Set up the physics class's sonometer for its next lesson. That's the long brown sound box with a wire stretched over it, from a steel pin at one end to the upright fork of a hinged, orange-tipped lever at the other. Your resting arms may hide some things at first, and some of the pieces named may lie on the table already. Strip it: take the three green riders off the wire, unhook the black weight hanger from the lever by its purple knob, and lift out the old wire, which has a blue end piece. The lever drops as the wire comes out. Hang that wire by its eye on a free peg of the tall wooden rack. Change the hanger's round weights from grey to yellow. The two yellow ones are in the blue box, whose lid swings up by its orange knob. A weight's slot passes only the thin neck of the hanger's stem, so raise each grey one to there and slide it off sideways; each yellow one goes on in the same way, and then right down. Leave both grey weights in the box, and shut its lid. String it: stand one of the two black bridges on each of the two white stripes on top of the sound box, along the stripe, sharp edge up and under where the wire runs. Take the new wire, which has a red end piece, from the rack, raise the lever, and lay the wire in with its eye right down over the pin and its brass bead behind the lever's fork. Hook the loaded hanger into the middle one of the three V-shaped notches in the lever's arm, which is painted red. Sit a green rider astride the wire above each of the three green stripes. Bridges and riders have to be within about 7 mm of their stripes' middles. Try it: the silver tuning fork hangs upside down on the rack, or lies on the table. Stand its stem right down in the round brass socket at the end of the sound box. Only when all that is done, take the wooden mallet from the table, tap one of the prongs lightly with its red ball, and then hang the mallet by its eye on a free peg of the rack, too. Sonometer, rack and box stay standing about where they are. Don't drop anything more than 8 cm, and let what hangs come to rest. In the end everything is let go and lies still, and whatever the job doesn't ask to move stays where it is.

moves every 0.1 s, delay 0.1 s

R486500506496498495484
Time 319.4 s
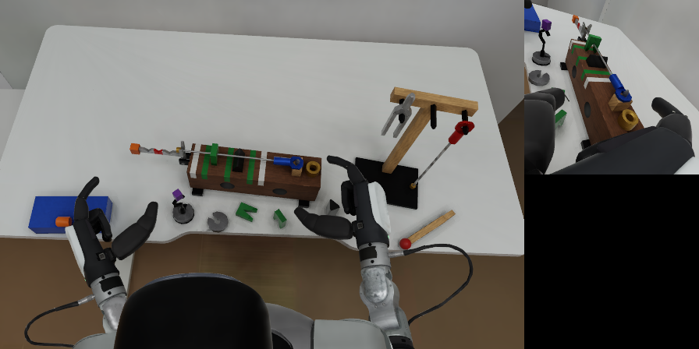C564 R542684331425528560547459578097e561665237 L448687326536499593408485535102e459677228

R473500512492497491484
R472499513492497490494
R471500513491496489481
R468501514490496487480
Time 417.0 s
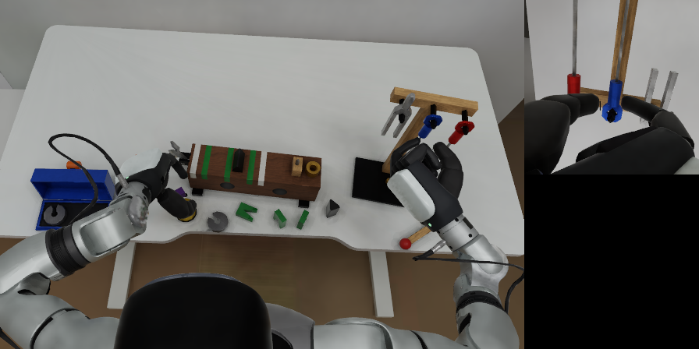C564 R585661342530499595405511530024e580642254 L478693335544589513475498597053e431646279

L520497519498510506500
L520498521499510505500
L522496523499510505500
L521495525500510505500
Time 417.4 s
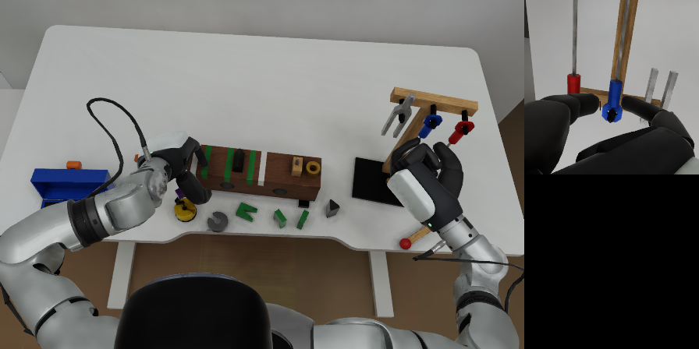C564 R585661342530499595405511530024e580642254 L489692341541591503492500600053e437640287

L511497517500506503500
L508496516501504502500
L511493515501505502500
L512491516502505502500
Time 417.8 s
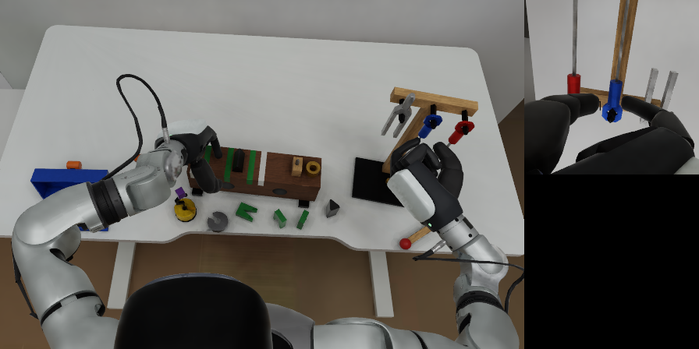C564 R585661342530499595405511530024e580642254 L494692345537593498501502600053e442638292

L511492514502504501500
L508493513501503501500
L506493512
L507492511502502500500
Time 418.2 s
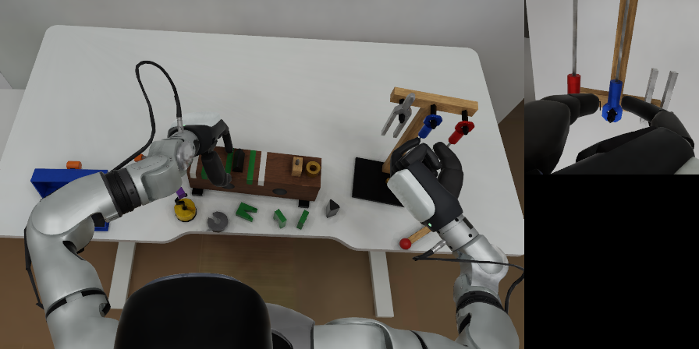C564 R585661342530499595405511530024e580642254 L497691348535593496507502600053e447636294

L506492511502502500500
L507492511502503501500
L505492510
L503492507
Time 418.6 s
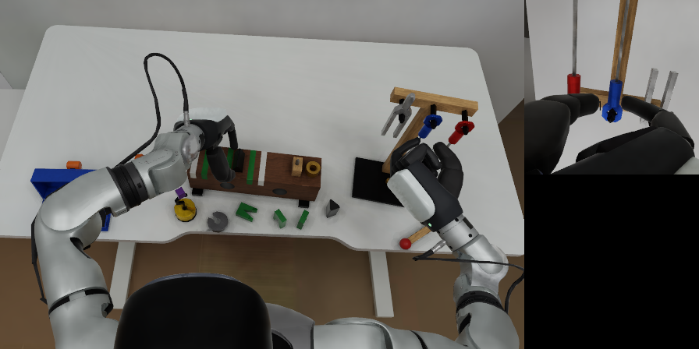C564 R585661342530499595405511530024e580642254 L499691350534594494510502599053e449636295

L501493506
L501492506
L501492506
L501492506
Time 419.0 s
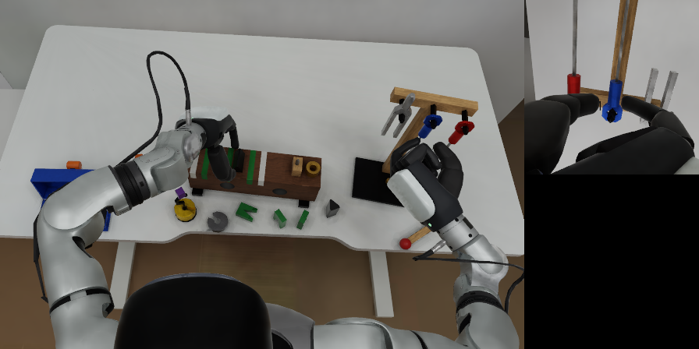C564 R585661342530499595405511530024e580642254 L499691350534594495510502599053e449636295

L501494504
L501496503
L502497501
L501498501
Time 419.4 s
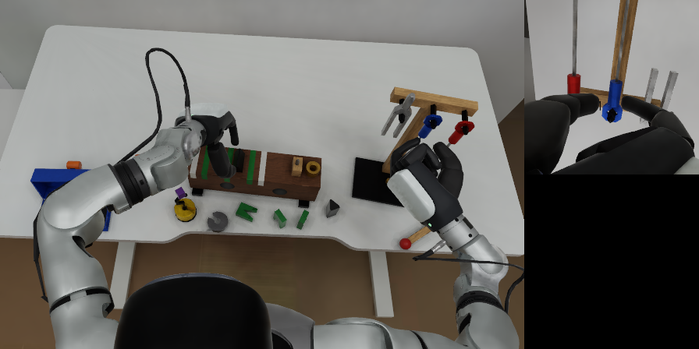C564 R585661342530499595405511530024e580642254 L499690351534594496510501600054e450635295

hold
hold
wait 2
L502506500
L504510499
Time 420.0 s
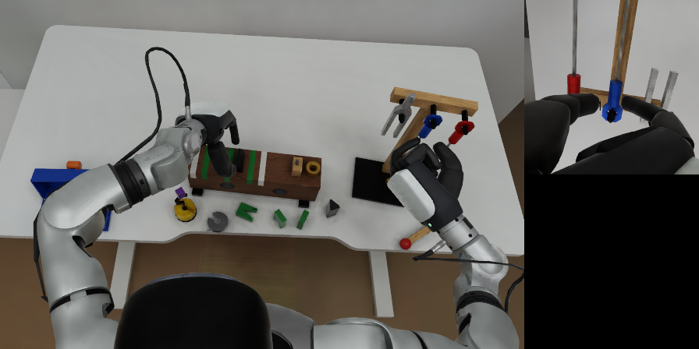C564 R585661342530499595405511530024e580642254 L500689351534594496510501600054e450635296

L505513500
L502511501
L500511501
L500511500
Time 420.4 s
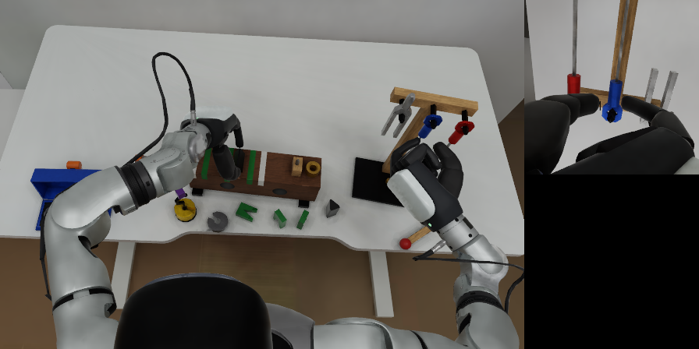C564 R585661342530499595405511530024e580642254 L502692351535594496510501600054e451637296

L501512499
L501512499
L500509499
L499506499500500500495
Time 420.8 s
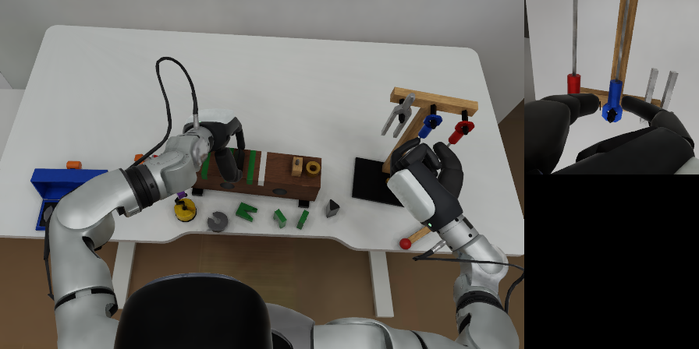C564 R585661342530499595405511530024e580642254 L503695351535594496510500600054e452639296

L499506499500500500495
L499505499499500500494
L499504499
L499504499
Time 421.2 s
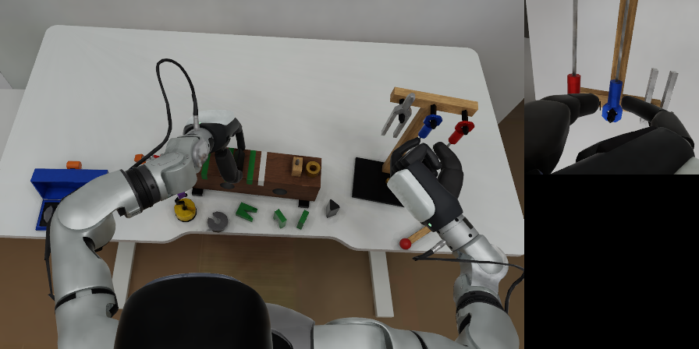C564 R585661342530499595405511530024e580642254 L503695351535593496509500600052e452639296

L499503498
L499503499
L499503499
L499502499500500501480
L499501499500500501480
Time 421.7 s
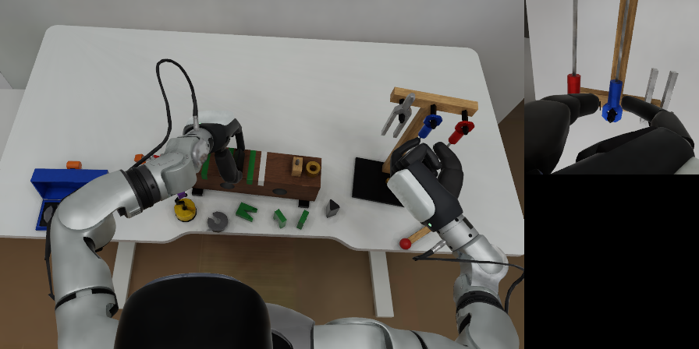C564 R585661342530499595405511530024e580642254 L502696351535594496510501600043e452639296

L499501500500500500490
L500501500500500500490
L499500500500500500490
hold
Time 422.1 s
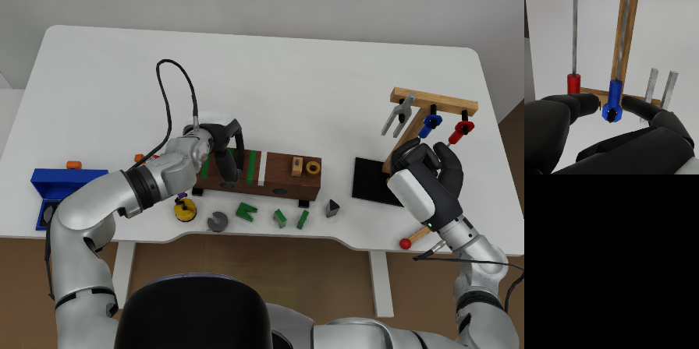C564 R585661342530499595405511530024e580642254 L502696351535594496510501600043e452639296

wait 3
L498492501
L496483501
L487478503
L479479505500502499490
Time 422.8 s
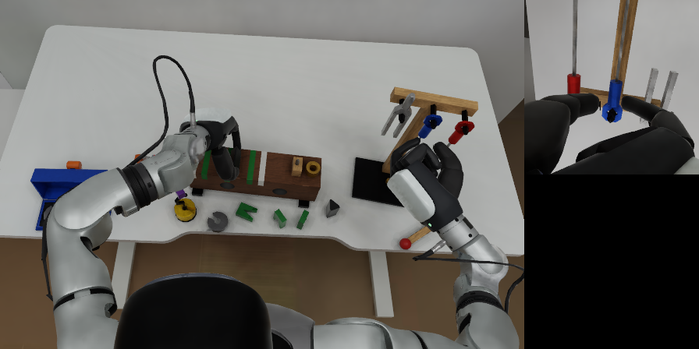C564 R585661342530499595405511530024e580642254 L499693352534594496509501600043e450637295

L474488505500502498490
L473495504
L480499502501503499490
L482501502
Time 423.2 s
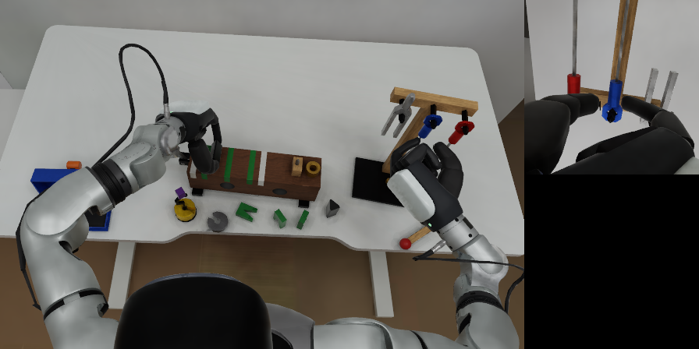C564 R585661342530499595405511530024e580642254 L488691353534594496509501600043e444635293

L486502502
L490502502
L491501502
L492500502
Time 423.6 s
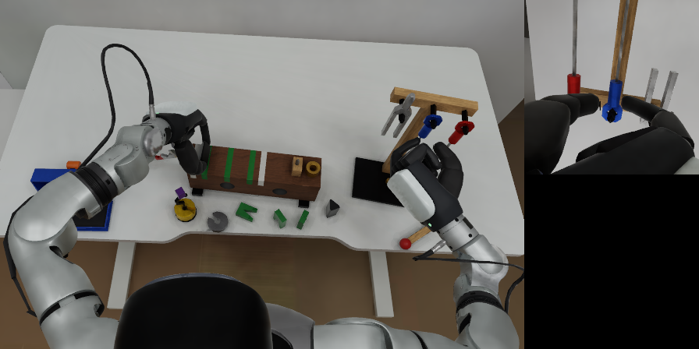C564 R585661342530499595405511530024e580642254 L484692353534594495511501599043e441636291

L493500501
L494500501
L494500501
L495499502
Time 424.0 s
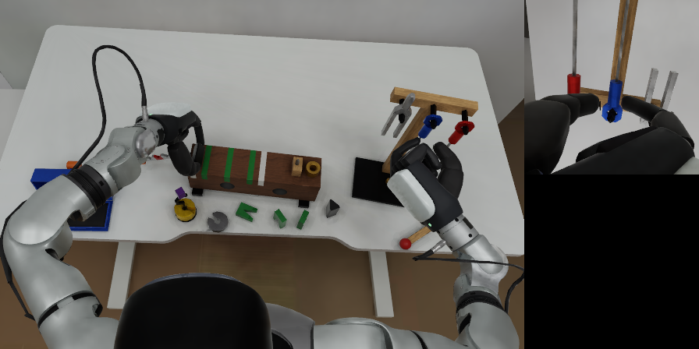C564 R585661342530499595405511530024e580642254 L481693353534594495511501599043e440636290

L498499502
L500498501
L501498501
L502498501
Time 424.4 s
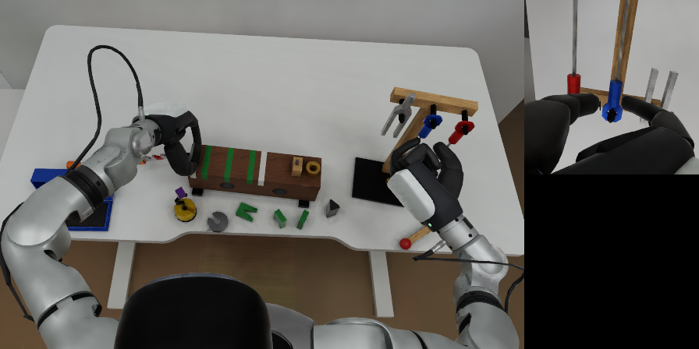C564 R585661342530499595405511530024e580642254 L480693353534594495511501599043e439636290

L501498501
L502498501
L502498500
L501498501
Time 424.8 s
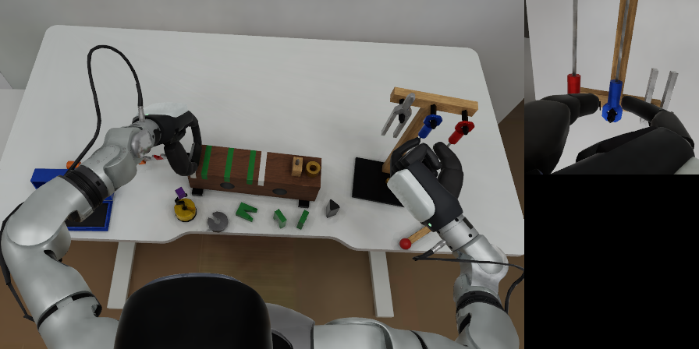C564 R585661342530499595405511530024e580642254 L480693353534594495511501599043e439636290

L501498500
hold
hold
hold
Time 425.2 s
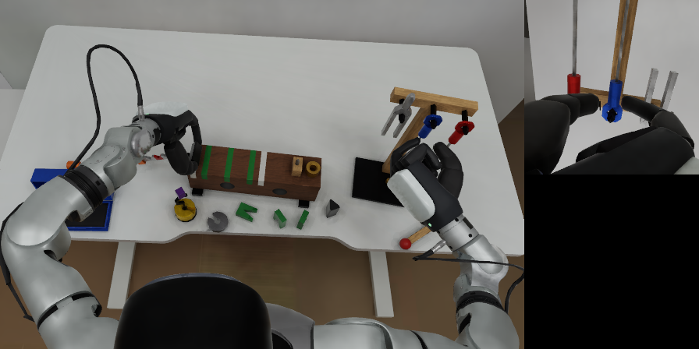C564 R585661342530499595405511530024e580642254 L480693353535594496511501599043e439637290

L500503500
L501506501
L501508501
L502507502
L500506502
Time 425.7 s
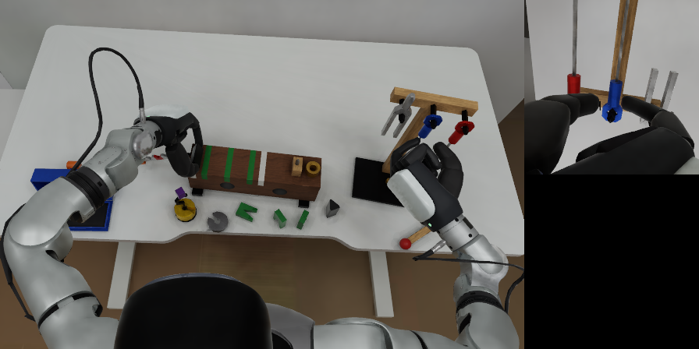C564 R585661342530499595405511530024e580642254 L480695353536593495511501599043e440637290

L500504501501500501523
L500502501501500501523
L499501501501500501513
L499502501500500501506
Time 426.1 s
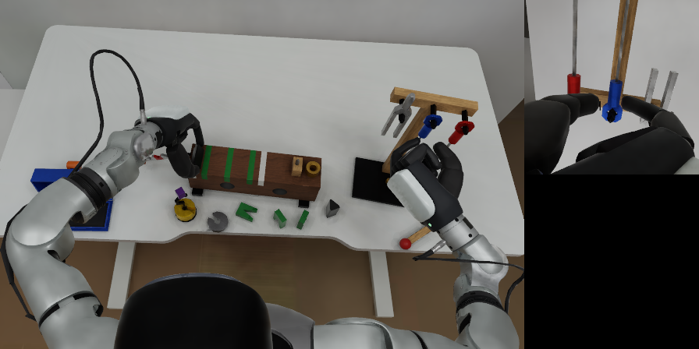C564 R585661342530499595405511530024e580642254 L481696353536593495510501599052e440638290

L499501500500500501505
L499501500500500501505
L499501500500500501505
hold
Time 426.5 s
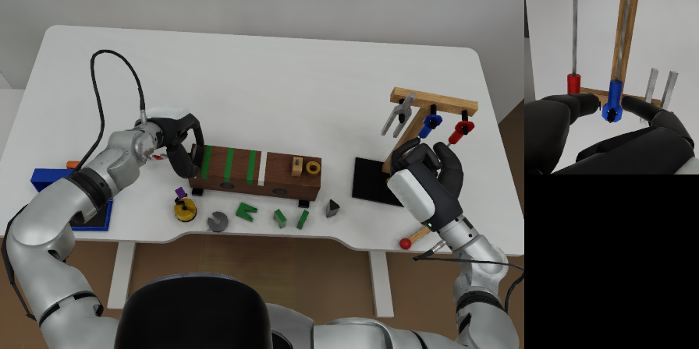C564 R585661342530499595405511530024e580642254 L481696353535593495510501599053e440638290

hold
hold
hold
R494513496496502505521 L498494500
R489526492493504509521 L496489501
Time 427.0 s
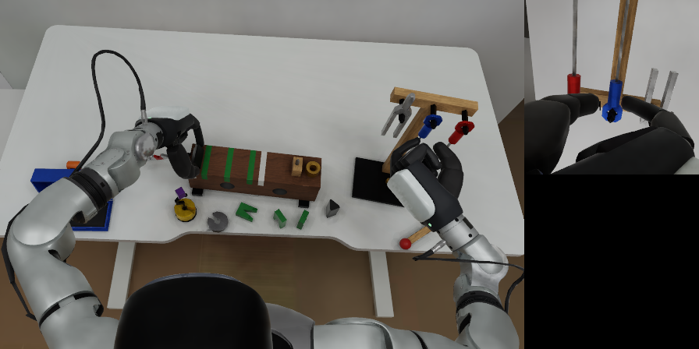C564 R586662342531501595406510531031e580642253 L480696354535594496510501599053e440638290

R487528491492503510512 L496489500
R484529491492502510525 L496486499
R483533490491503512524 L494482499
R484531490491503511513 L496482499
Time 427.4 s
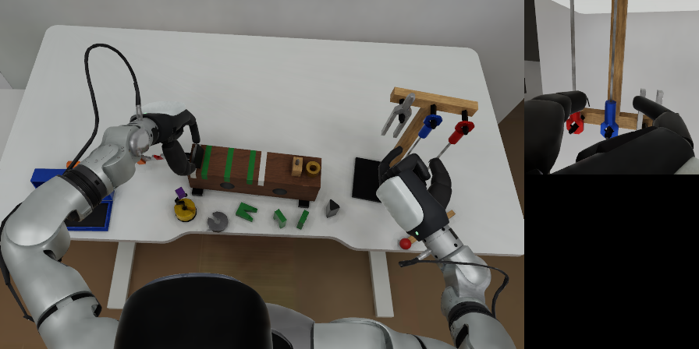C564 R582672338536515592407502536058e579643250 L477691354534594496510501600053e438635289

R483532490491503511525 L491480495
R482536489490504512524 L486477491
R483533489491503510514 L486479491
R482533489491502511512 L482484488
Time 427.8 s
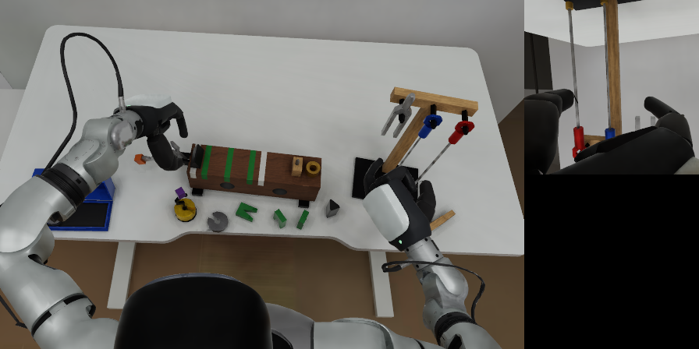C564 R578682335539529587410493542078e578645248 L471685352533594496509501600053e434632286

R482534488490502511511 L477487484
R482534488490502511508 L475488485
R482533488490503511505 L476491484
R482534488490504512500 L476494482499503498500
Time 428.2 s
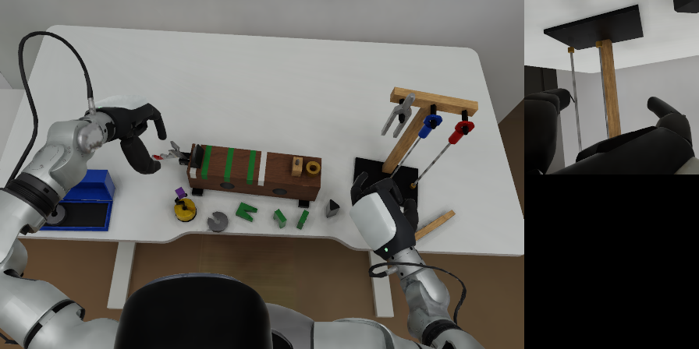C564 R574692331538542582412488546086e577648247 L462681347534594496509501600054e429629279

R482533488491503512500 L472495483
R485523491490503512500 L475495483
R488514494490503512500 L471495483
R488508496490503512500 L470495484
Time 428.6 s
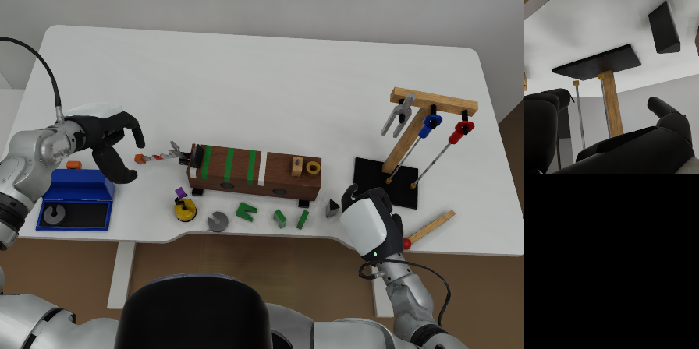C564 R570700329536556575417482553086e576649246 L450680341534594495510501599054e425628272

R486506497489504514500 L483496490
R486504497488504516500 L497498495
R484504497487505518500 L501499499
R484504498486505518500
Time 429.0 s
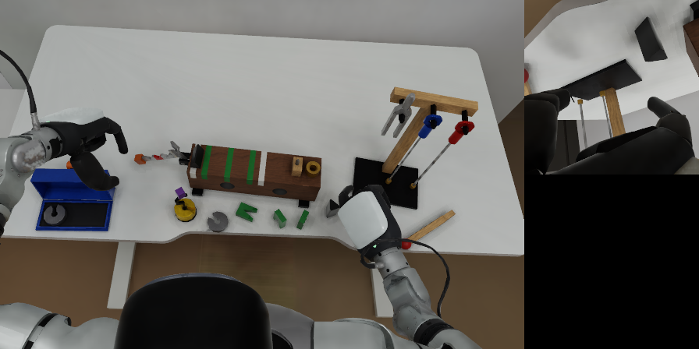C564 R568701328530571564424477561086e578646247 L446679338534594495511501599054e423628269

R483505498486505518500
R483504498486505518500
R483502499487505518500
R483501500487505518500
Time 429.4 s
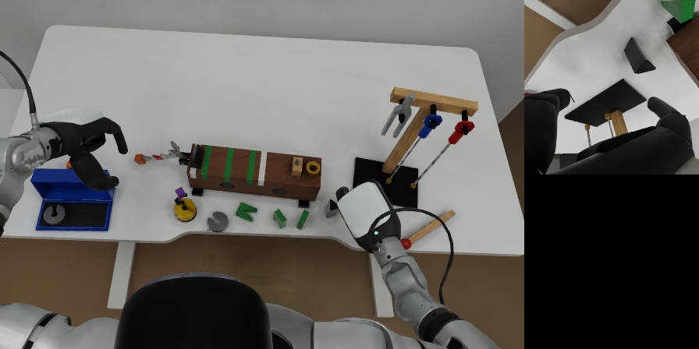C564 R564703327519586548435475572086e580642249 L446679338534594495511501599054e423628269

R484501500488505518500
R485501500488505518500
R485501500488505518500
R486501500487506517500
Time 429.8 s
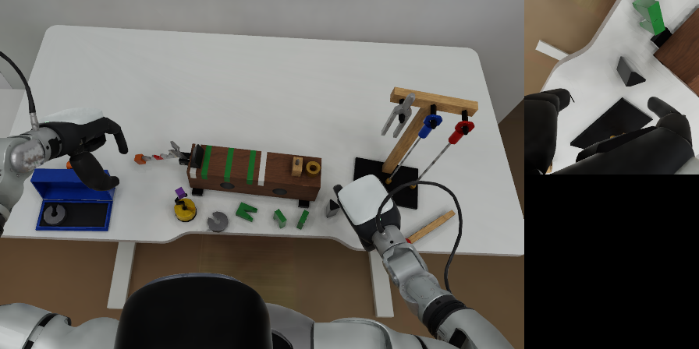C564 R560704327503595532446475580086e580640251 L446679338535594495511501599054e423628269

R488501500488506516500
R489501500489505515500
R492500500492503512500
R491500501492503512500
